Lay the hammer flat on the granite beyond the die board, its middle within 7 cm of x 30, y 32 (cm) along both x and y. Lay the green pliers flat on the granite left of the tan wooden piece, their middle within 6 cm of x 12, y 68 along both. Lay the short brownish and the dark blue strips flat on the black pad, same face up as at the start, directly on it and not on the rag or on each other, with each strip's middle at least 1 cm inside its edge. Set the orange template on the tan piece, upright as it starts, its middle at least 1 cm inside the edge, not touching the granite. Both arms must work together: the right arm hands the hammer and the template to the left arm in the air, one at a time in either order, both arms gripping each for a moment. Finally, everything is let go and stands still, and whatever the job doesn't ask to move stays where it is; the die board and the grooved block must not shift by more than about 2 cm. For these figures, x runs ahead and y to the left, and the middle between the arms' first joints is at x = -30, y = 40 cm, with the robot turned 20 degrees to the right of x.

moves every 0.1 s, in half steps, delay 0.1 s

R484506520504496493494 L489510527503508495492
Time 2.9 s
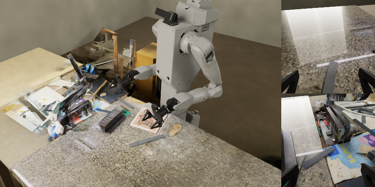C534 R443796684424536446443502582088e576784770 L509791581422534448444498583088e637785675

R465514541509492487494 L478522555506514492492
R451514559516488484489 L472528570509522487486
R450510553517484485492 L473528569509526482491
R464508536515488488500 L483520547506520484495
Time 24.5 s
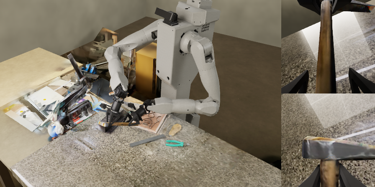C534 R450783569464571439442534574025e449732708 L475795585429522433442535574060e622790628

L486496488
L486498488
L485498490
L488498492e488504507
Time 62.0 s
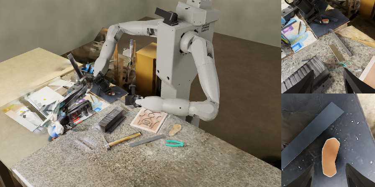C534 R436823714539589521547500412045e449717788 L478782638465550579594517530044e603759573

R503506502500500500460e508514506
R507506507501500498469
R508506510501500498482
R506506509503500499482e506508506
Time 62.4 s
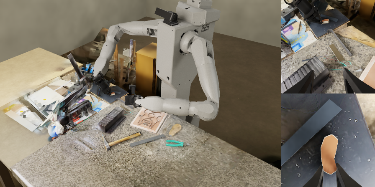C534 R436823713539590520547499412018e449718788 L478782638465550579594517530044e603759573

R504506508503500499482e506510506
R509494504501504498490
R509476497
R521462476499516497490
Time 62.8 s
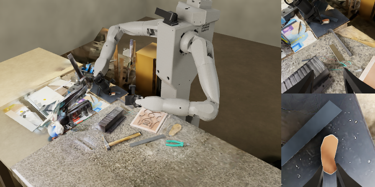C534 R438823714540589522547500412018e450719788 L478782638465550579594517530044e603759573

R525452449497526498490e512518511
R527452431495534497490e515528510
R540460433496540495490e515528510
R543488471500528493490
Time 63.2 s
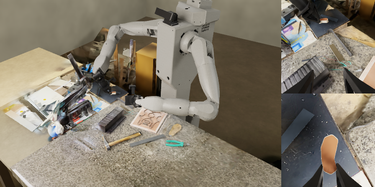C534 R441813701544589509527497404018e451720790 L478782638465550579594517530044e603759573

R535492480500522493490
R523478465496532495490
R523470451493540496490
R523468451495538497490
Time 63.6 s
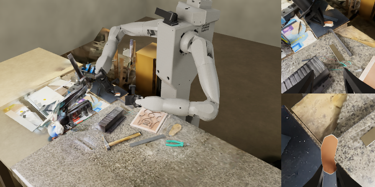C534 R449811695549587498506495400018e452722791 L478782638465550579594517530044e603759573

R523472455495538497490
R526476457495538497490e514508519
R527476460495538497490e515510520
R530480462493538496490
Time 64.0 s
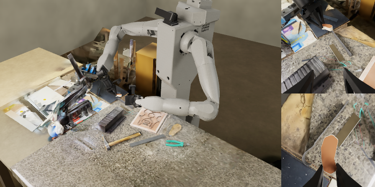C534 R452805684547586481479491403018e453722793 L478782638465550579594517530044e603759573

R531482465495538497490
R525478463495538497490
R522472457494538498490
R525472456494538498490
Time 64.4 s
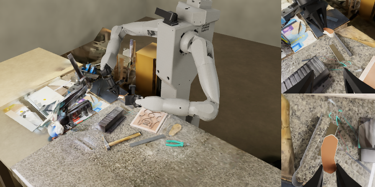C534 R458802676542584466453488413018e455723796 L478782638465550579594517530044e603759573

R529474457494536498490
R530474455494536498490
R531472451493536500490
R533470450494536501490
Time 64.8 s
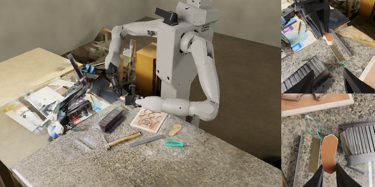C534 R463796666528582450429483432018e457724797 L478782638465550579594517530044e603759573

R526480469498520499490
R526482469497514498490e504522491
R519480465496516499490e503526488
R522482467496516499490
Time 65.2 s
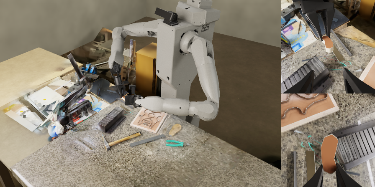C534 R465793659521581445421481442018e457727796 L478782638465550579594517530044e603759573

R529488474499510497490
R515490481498508499490
R509486480497506501490
R508488484
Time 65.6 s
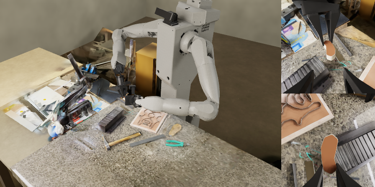C534 R469792656519580444418481446018e457730794 L478782638465550579594517530044e603759573

R510490485500504500490
R508488484
R508488484498504499490
R511488483498506499490
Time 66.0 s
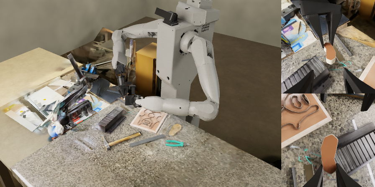C534 R471790653517580443416481449018e457731792 L478782638465550579594517530044e603759573

R508490488
R506494494
R499496497
R499496497
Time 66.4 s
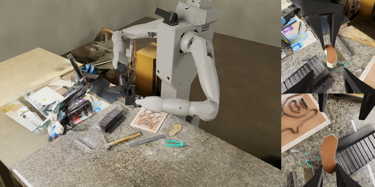C534 R472790652516580443415481450018e457732791 L477782638465550579594517530044e603759573

R499496497
R499496497
R499496497
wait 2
L498512513501498498500
L496520524503494499500
L498520525
L502522526501498498500
L497516519501496498500
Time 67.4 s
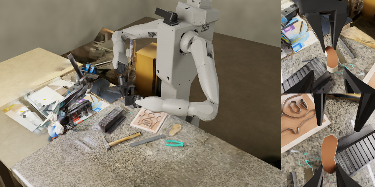C534 R472790652516580443415481450018e457732791 L477785642463550579593517533044e603761575

L493510517
L496510517
L498506511
L498506511
